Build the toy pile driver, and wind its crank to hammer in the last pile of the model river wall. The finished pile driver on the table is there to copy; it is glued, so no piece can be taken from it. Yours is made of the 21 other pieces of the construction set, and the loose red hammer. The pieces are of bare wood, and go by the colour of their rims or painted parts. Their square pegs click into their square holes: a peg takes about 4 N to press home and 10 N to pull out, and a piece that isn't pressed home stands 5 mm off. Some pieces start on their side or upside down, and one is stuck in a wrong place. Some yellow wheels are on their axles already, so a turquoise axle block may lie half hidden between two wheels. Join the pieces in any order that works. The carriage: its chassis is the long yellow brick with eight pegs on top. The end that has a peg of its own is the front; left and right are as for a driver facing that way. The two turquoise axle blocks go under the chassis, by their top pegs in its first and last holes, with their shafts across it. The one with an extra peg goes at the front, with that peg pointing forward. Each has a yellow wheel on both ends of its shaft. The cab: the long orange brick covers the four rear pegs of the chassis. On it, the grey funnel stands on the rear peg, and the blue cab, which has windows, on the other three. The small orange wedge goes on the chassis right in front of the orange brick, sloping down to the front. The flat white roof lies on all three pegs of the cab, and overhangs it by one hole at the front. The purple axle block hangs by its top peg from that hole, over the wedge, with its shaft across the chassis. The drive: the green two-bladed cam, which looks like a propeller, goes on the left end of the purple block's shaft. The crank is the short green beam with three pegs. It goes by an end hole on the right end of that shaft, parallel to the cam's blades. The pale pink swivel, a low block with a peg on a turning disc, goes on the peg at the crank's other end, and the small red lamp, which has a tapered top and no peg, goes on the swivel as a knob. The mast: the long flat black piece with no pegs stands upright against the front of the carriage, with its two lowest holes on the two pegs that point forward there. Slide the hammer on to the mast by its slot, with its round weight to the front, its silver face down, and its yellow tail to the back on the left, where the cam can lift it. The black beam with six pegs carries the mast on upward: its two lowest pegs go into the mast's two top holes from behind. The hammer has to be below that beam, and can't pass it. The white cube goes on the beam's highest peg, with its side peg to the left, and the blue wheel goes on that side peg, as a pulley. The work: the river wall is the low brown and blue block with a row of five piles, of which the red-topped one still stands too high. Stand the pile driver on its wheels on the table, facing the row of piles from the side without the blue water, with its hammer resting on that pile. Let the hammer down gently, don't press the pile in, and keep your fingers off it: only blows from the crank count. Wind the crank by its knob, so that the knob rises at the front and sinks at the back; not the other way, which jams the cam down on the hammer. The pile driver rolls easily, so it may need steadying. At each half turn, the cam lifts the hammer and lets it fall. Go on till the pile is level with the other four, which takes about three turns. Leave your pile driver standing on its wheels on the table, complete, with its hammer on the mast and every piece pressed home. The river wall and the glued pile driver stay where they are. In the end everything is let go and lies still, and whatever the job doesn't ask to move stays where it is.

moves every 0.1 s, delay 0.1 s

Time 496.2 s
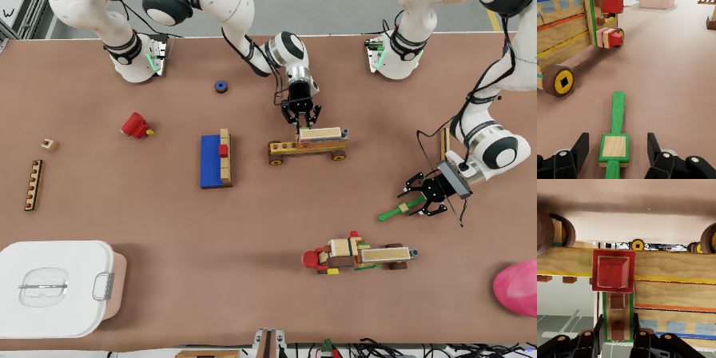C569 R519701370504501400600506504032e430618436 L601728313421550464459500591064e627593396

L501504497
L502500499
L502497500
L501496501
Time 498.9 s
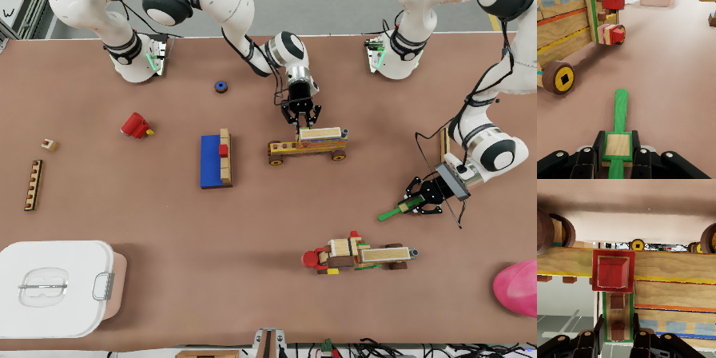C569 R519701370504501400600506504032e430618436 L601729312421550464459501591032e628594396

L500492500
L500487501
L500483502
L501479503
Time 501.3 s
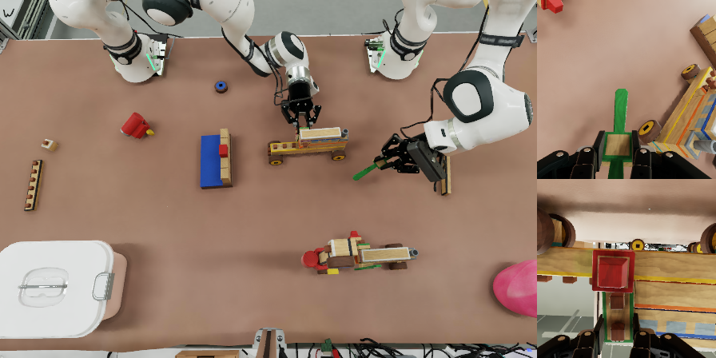C569 R519701370504501400600506504032e430618436 L574698342443582504434452558032e615567430

L473495507512494492490
L466495503513494491490
L463497500514493490490
L471498498512495492490
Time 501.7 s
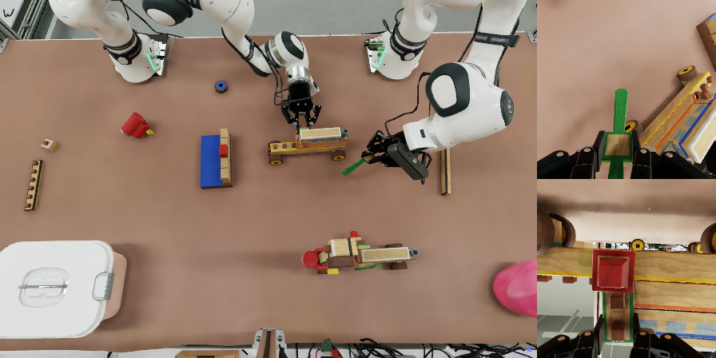C569 R519701370504501400600506504032e430618436 L564697345451587511425452545032e613567432

L467501496513495492490
L466506494514495491490
L464510491516494489490
L460513488516494489490
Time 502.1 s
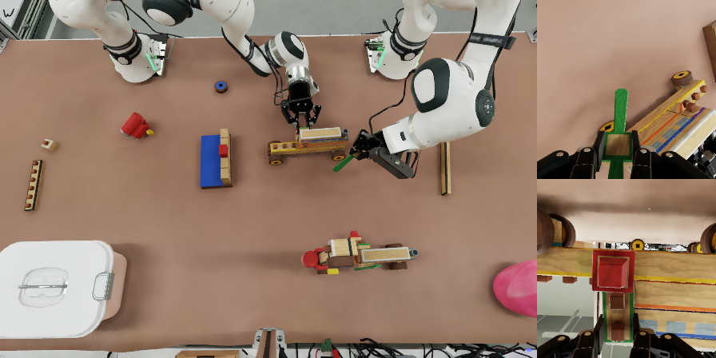C569 R519701370504501400600506504032e430618436 L556694347457589517419453535032e610568431

L461515485515494489490
L463516484514495489490
L467517484513495489490
L469516484513495489490
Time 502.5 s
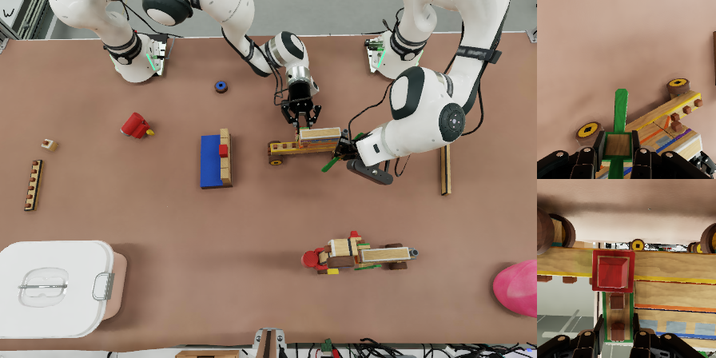C569 R519701370504501400600506504032e430618436 L545695346464590525412459523032e604571425

L471516484512496489490
L472516484511496489490
L474516484510497489490
L475516484510497490490
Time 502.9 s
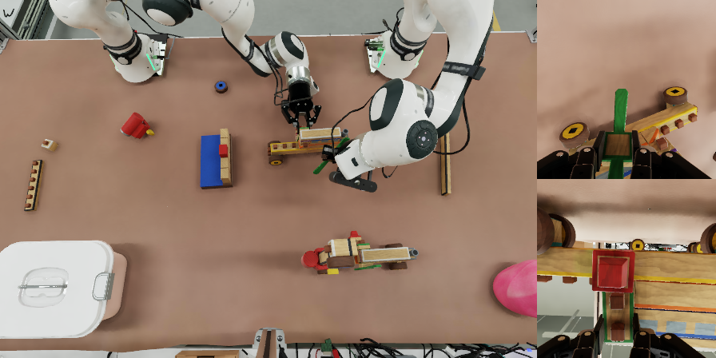C569 R520701370504501400600506504032e430618436 L535697344472590532406467512032e597578418

L477516485510497490490
L480516485509497490490
L483517486508498491490
L484516488508498491490
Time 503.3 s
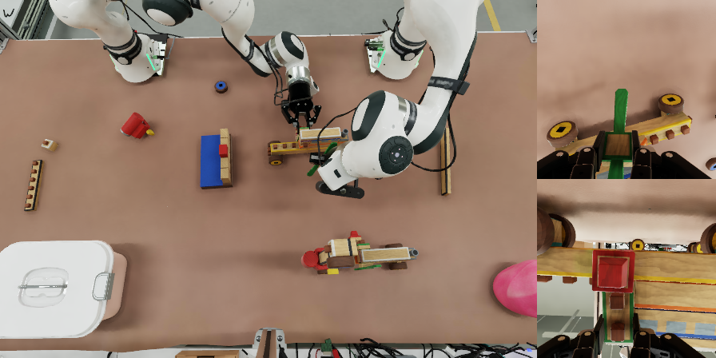C569 R520701370504501400600506504032e430618436 L530698342478590537404474506032e593583413

L486515490507498492490
L488515490507499492490
L490514491506499492490
L491514492506499493490
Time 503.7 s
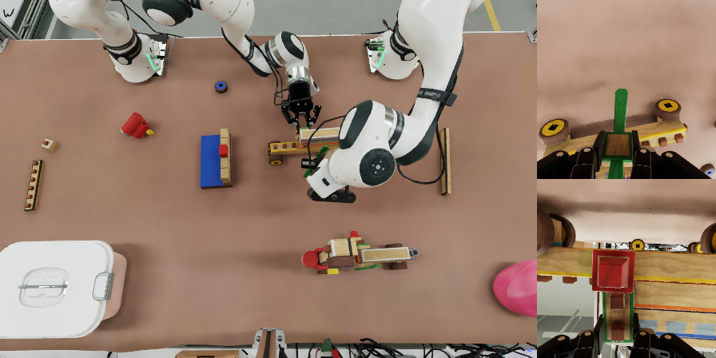C569 R520701370504501400600506504032e430618436 L526699341482589541402480501032e589588409

L492514493506499493490
L493514495506500493490
L494514496506500492490
L494513498506499491490
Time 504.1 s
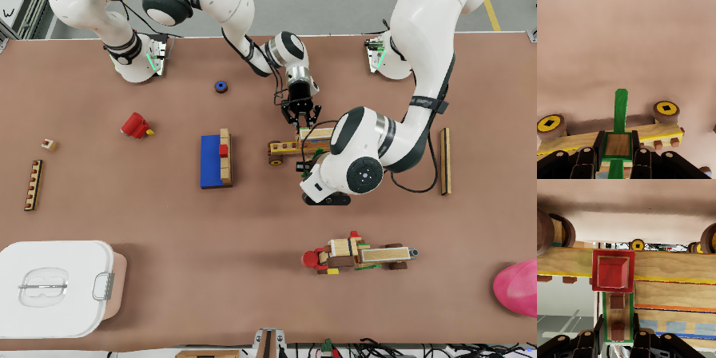C569 R520701370504501400600506504032e430618436 L523700340486588545401485497032e586592407

L495513502506499491490
L496512504505499492490
L498512504504500494490
L500511504503501495490
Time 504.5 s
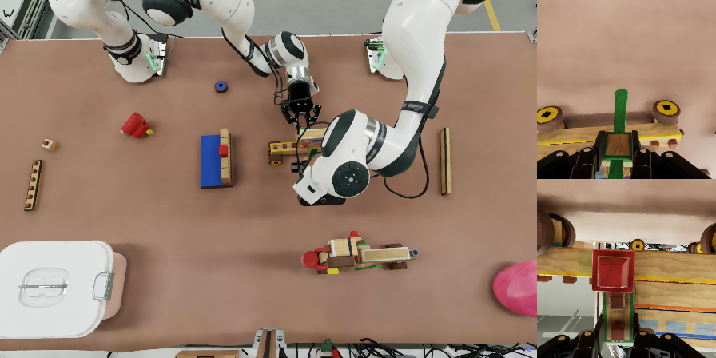C569 R519701370504501400600506504032e430618436 L521701342490587548401492494032e584595406

L502510504503502497490
L503510505502502497490
L503510507502502497490
L504510508502502497490
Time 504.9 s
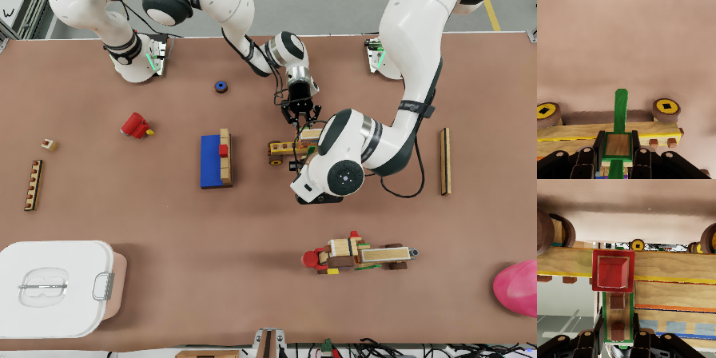C569 R519701370504501400600506504032e430618436 L520701344491587548400493494032e583595406

L504509507502502498490
L505508505
L506507502
L506507502
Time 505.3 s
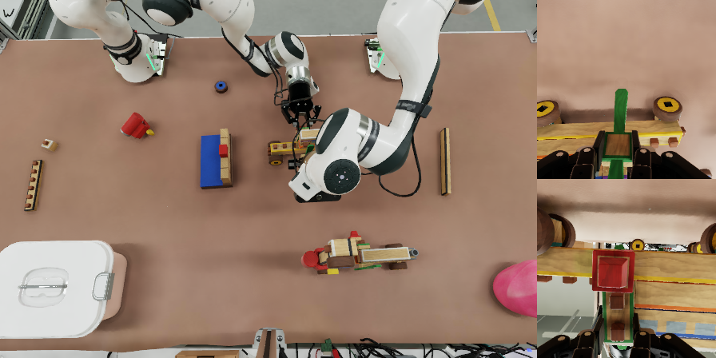C569 R519701370504501400600506504032e430618436 L520702345492587549400494494032e583595406

L506506501
L506506501
L505506501
L503505501
L501504500
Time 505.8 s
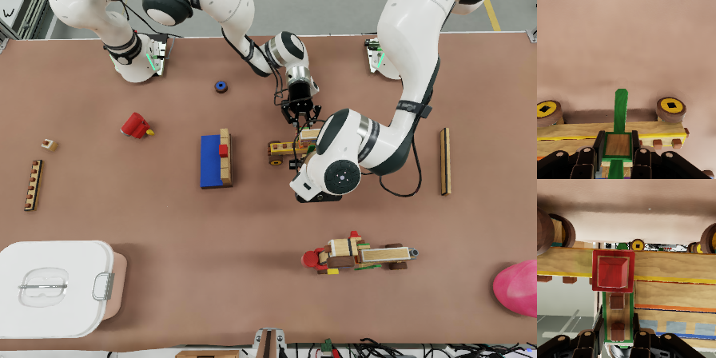C569 R519701370504501400600506504032e430618436 L521702346493587549400495494032e583595406

L500503500
L500502499
L499502498
L499501498
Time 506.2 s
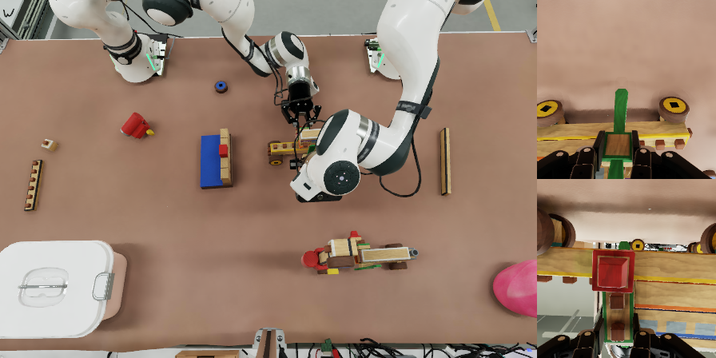C569 R519701370504501400600506504032e430618436 L522703346493586550400495495032e583595406

L499500498
L498499497
L498499498
L499499498
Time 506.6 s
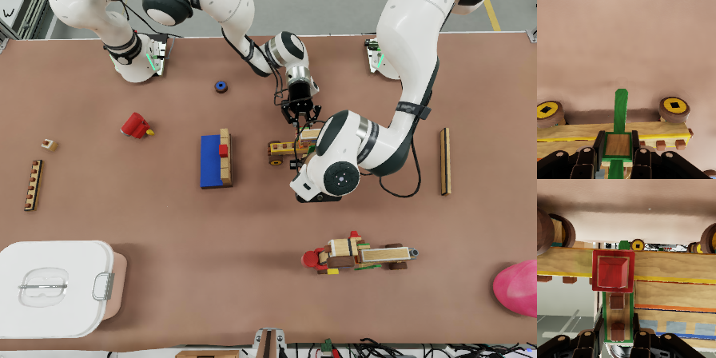C569 R519701370504501400600506504032e430618436 L522703346494586550400495495032e583596406

hold
hold
hold
hold
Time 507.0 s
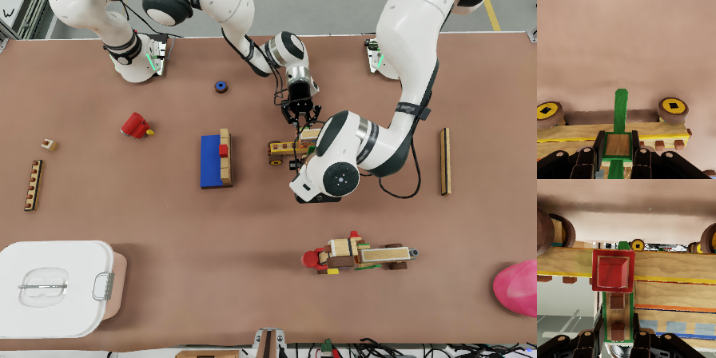C569 R519701370504501400600506504032e430618436 L521703346494586550400495496032e582596406

L500500502
L499500504
L499500506
L499500508
L499501510
L499501512
L500501513
L500500513
L500499513
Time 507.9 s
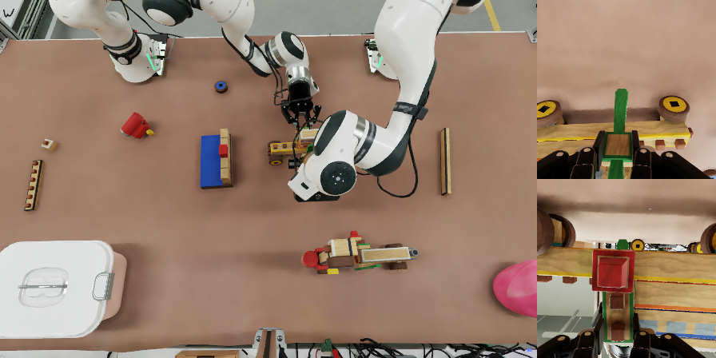C569 R519701370504501400600506504032e430618436 L521704347495586551400496496032e582596406

L500498512
L499497513
L500496513
L500495514
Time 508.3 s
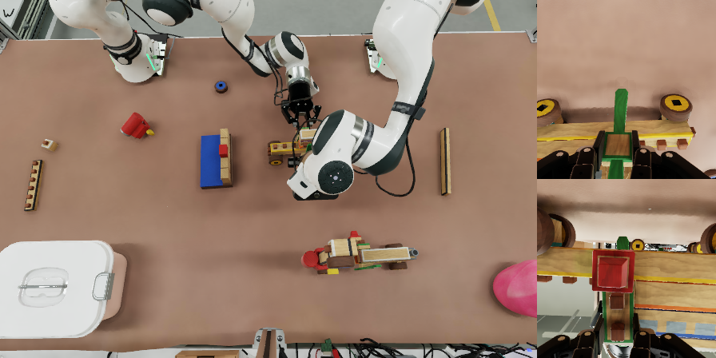C569 R519701370504501400600506504032e430618436 L521705349495586551400496497032e582596406

L500494515
L500493515
L500493515
L500493514499498501490
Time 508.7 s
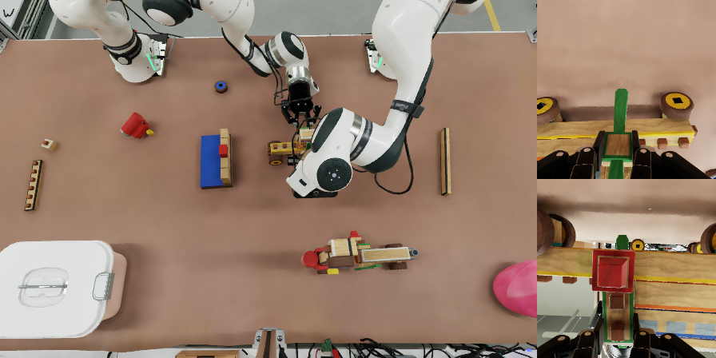C569 R519701370504501400600506504032e430618436 L521705350495586551400496497032e582595407

L500493513499497501490
L500494512499497501490
L500494511499497501490
L499494510499497501490
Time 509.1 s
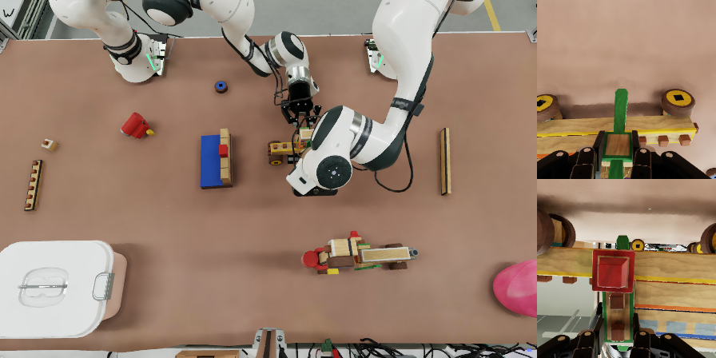C569 R519701370504501400600506504032e430618436 L521705351496586551400496497032e582594408

L499494510498497501490
L499494510498497501490
L500494512
L502497512
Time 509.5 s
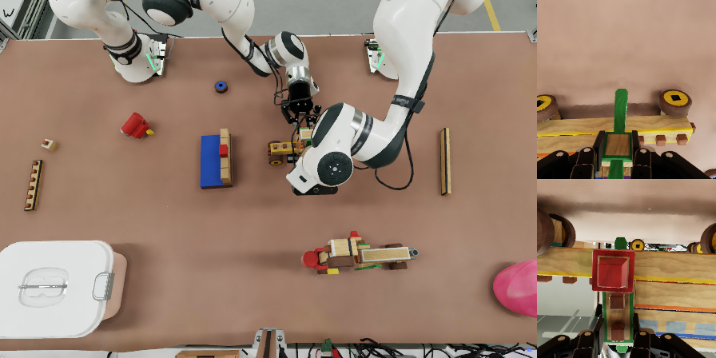C569 R520701370504501400600506504032e430618436 L520703352494587549400495496032e582592409

L503501510
L503505507
L502507506
L501506505
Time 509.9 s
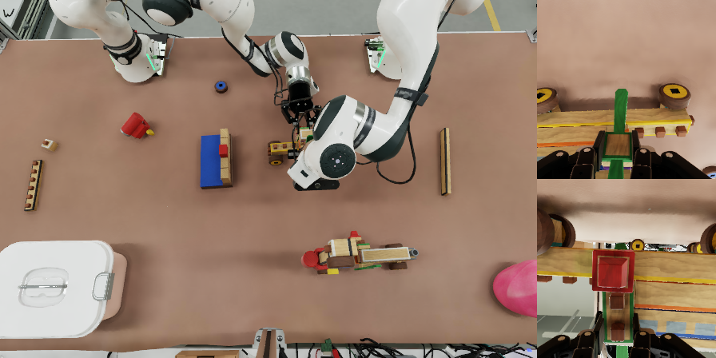C569 R519701370504501400600506504032e430618436 L520702353494587549400495496032e583590411

L500504503
L499501502
L498500501
L498499501
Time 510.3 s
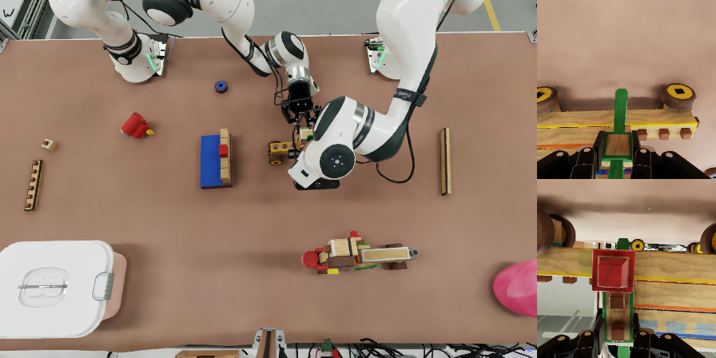C569 R520701371504501400600506504032e430618436 L521704355494587549400496495032e583590411

L498499502
L498499503
L499499503
L499499504
L499500505
L499500505
L499500504
L499500504
L499500504
L499500504
L499500503
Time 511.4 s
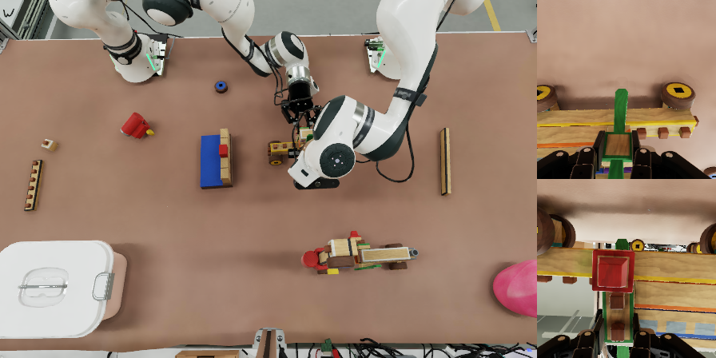C569 R520701371504501400600506504032e430618436 L521704355494587549400496495032e584590411

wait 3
R499499495 L498501505501501500490
R497498489 L496502511
R496497484499501500490 L495503516502502500490
R495496479 L494504522503503500490
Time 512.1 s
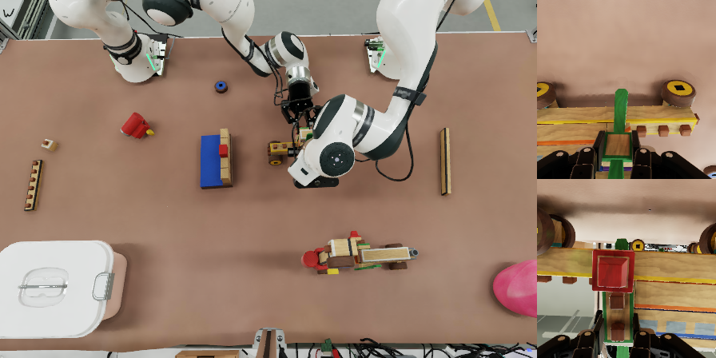C569 R519701370504501400600506504032e430618436 L520703356493587550400495495032e584589411

R496496481 L495504521503503500490
R497496482 L496504520503502500490
R497496483 L496504520503503499490
R498497487 L498503517503502499490
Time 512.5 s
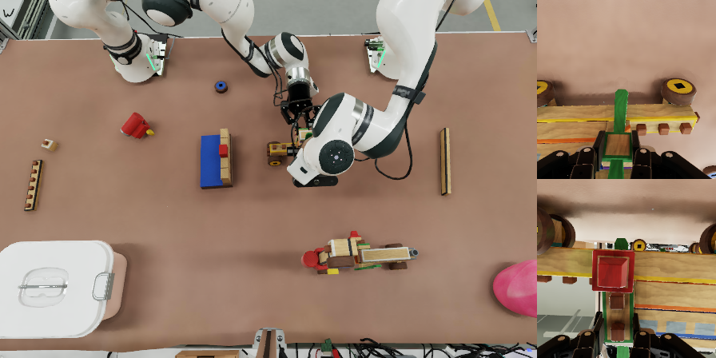C569 R519701370504501400600506504032e429618436 L520703356493587549400495495031e584589412

R499497490 L499502514503502499490
R500498493 L500502511503502499490
R501498496 L500501509502501499490
R501499499500500500490 L501501506
R502499502 L502500504
R503500504500499500490 L503500502501501500490
R503500504 L503500502
R503500503 L503500502
R503500503 L503500502
R503500503 L502500502
R502500503 L502500502
R502499503 L502500502
R502499503 L502499501
R502499502 L502499501
R502499502
R502499502
R502499501
R502499501
R501499501
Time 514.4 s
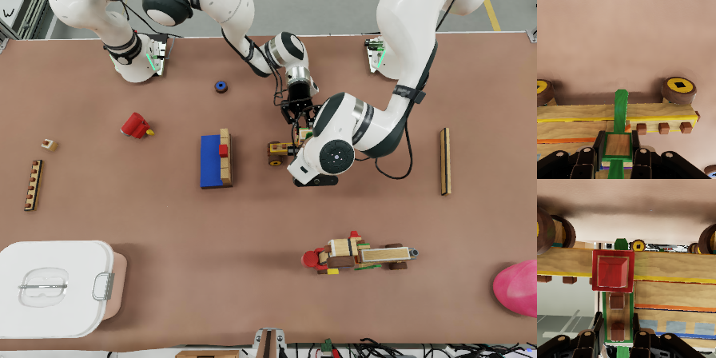C569 R519701370504501400600506504032e430618436 L520704357493587549400495495031e584589412

hold
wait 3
L500500499
hold
L500500499500500500533
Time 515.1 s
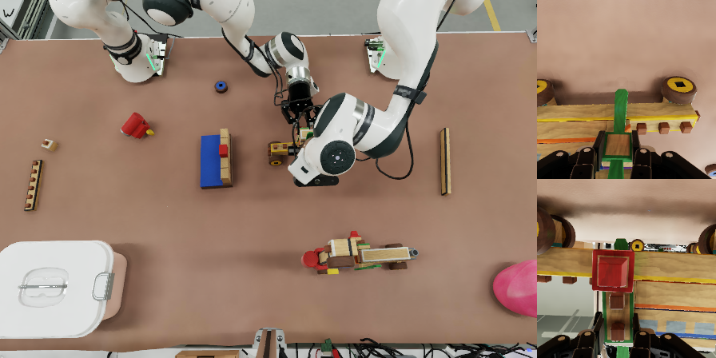C569 R520701370504501400600506504032e430618436 L521704357493587550400495496031e584589412

L500500499500500500533
L500500499500500500533
L500500498499500500523
L500500496499500500511
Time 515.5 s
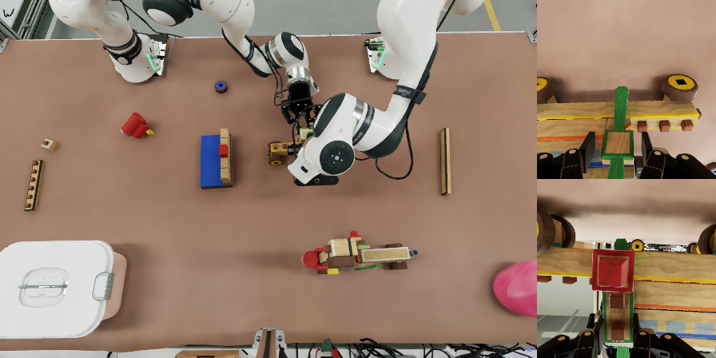C569 R520701370504501400600506504032e430618436 L521703358494586551400495496064e584589412

L500501496
L500501496
L500501497
L499501497
L499501497
L499501498
L500502498
L500502499
L500502499
L500502499
L500502500
hold
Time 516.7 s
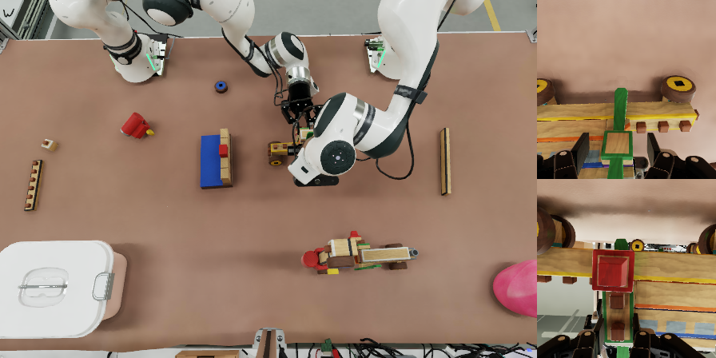C569 R519701370504501400600506504032e430618436 L521703357493586550400495496064e584589412

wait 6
L501502500
L501502499
hold
hold
hold
hold
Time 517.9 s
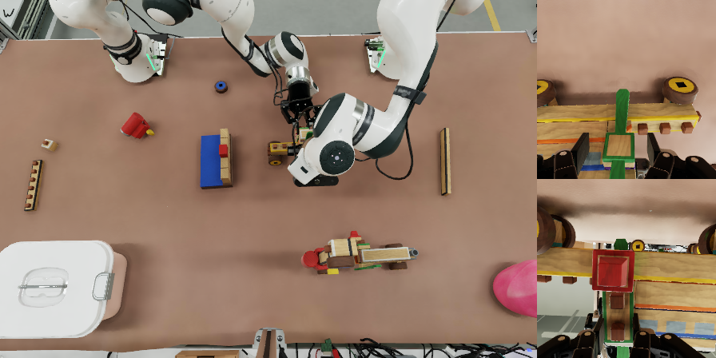C569 R519701370504501400600506504032e430618436 L521704357494587550400495496064e584589412

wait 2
R500500500
hold
R500500500500500500532
R500500500500500500532
R500500500500500501532
R500501500500500501526
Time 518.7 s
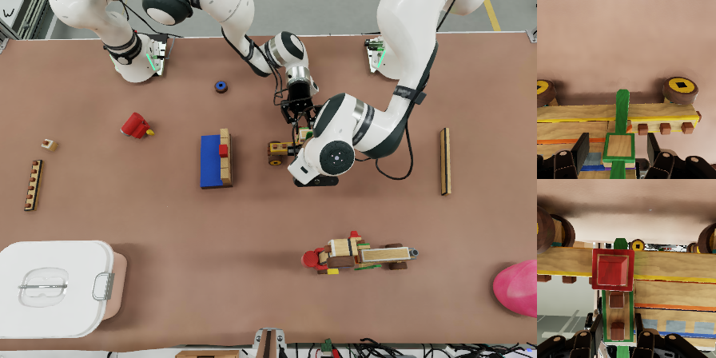C569 R519701370504501400600506504044e430618436 L521704357494587550400495496064e584589412

R499504500500500501513
R498506501
R498506500
R499505500
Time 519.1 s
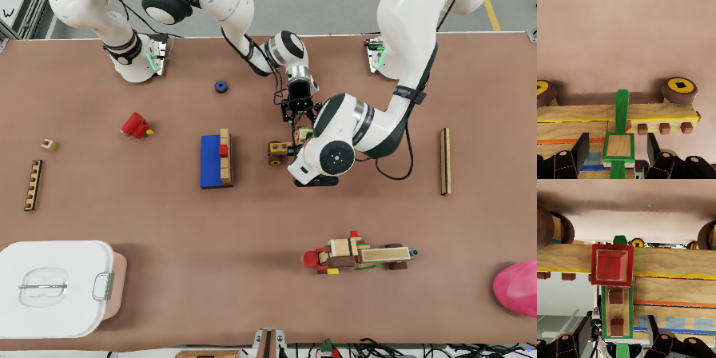C569 R519700371505501400600506505064e429617437 L521704357494587550400495496064e584589412

R500503499
R501502499
R501502499
R501502500
R501502500
R501502500
hold
